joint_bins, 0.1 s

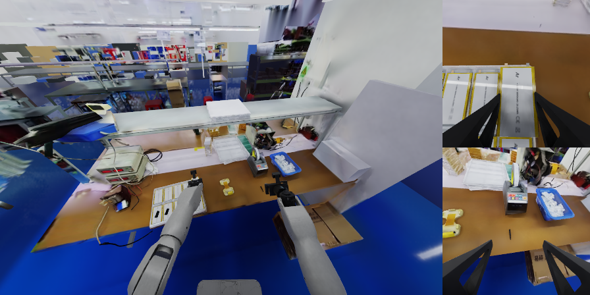R joints 6 -10 1 98 0 -40 1, 601 -285 222, 79 -7 -60, 4 -99 16, 89. L joints 18 11 -16 -59 37 31 -28, 700 259 80, 59 18 -78, 27 -96 -2, 59. Torso joints -84. Base. Camera 156 60 950, 74 -1 -67, -1 -100 0

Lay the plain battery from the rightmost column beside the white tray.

128 128 128 128 128 128 128 254 127 130 129 126 129 129 129 144 128 128 128 128
